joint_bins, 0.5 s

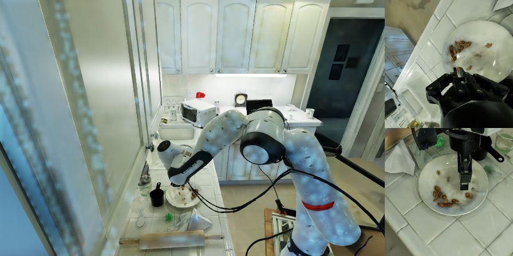R joints 11 29 -26 -110 -15 134 20, 579 -221 62, -12 -39 -91, 36 84 -41, 17. Camera 286 568 792, 27 -87 -41, -96 -29 0

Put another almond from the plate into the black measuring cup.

130 133 122 122 118 136 137 50
